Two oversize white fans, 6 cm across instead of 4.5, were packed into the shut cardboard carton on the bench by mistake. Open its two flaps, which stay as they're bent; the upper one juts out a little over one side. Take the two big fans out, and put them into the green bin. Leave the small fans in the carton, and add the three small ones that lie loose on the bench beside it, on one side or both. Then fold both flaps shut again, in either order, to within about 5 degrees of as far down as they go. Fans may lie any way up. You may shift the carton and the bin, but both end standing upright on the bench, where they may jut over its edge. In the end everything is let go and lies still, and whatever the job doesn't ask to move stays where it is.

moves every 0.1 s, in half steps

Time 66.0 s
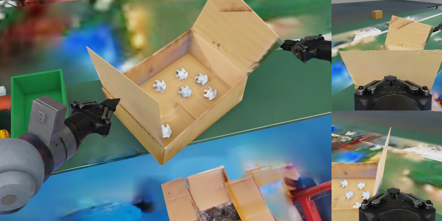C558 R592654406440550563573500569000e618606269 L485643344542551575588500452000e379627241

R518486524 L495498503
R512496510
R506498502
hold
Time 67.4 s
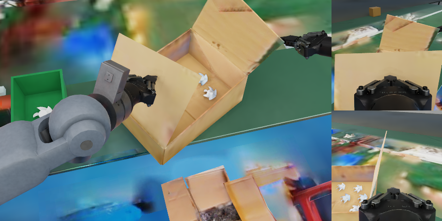C558 R593652408441549564574500568000e617607271 L506648364540554574588500452000e398619263

R433486446 L554570563495498503500e567470546
R408484431498496499500 L542578559496498505500
R397498420497490497500 L536590547494498505500
R393510420495488496500 L530598537494498505500
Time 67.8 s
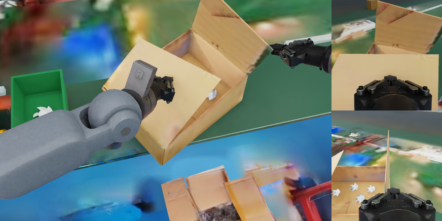C558 R580650396442550564573499568000e625603258 L517662375539557572588500452000e412617271

R402532423495490496500 L518584524
R408550425495490496500 L510568516497500501500e529510509
R420576433493490496500 L505550510e517500505
R428586442493490496500 L503538505497500501500
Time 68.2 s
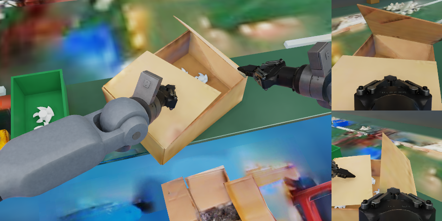C558 R561660382440554558569499572000e628602252 L520677379538559571588500452000e418620272

R449590457493492496500 L504528501
R460586468494492498500e495526509 L506530500
R478568483496494499500e495528509 L500504492497500501514
R490552491 L495472484499500502512
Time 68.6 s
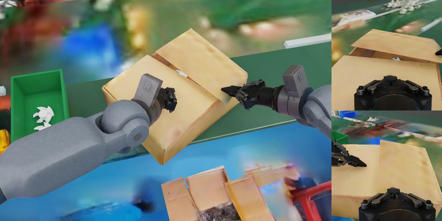C558 R554675377438557554565500576000e627606254 L519680379537560571588500453006e418621272

R499534497499500497500 L484444470500500500540
R497532497 L477432459500502500534
R497522497 L470438449500502500540
R499512496 L468446442501502498540
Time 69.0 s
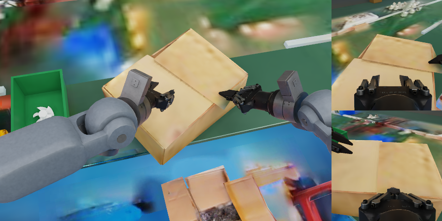C558 R554679377438557554565500576000e626607255 L512669371536560571589500454054e409616270

R501506498 L476464450501504498540e451464483
R503506499 L486472464502504501540e466460489
R501506496 L496484480502502501526
R501506496 L503496490500502500514
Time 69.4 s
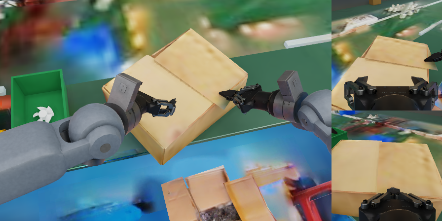C558 R554679377438557554565499576000e626607255 L509664366538560571588500453101e402611267

R501506496 L503500497
R501506496
R501506496
R501506496
R501506496
R501504496
R501504496
R501504498
R501504498
R501504498
R501504498
R501504498
R501504498
R501504498
R501504498
R507486498498498499514
R512468495498498499512
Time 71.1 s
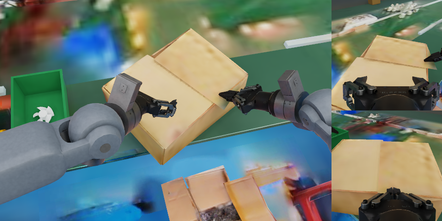C558 R554679375438559552565501576006e627606254 L509664365538560570588500452102e402611267

R528444505500500500540
R534422513504500501533
R547422525506502502540
R554432529506502502540
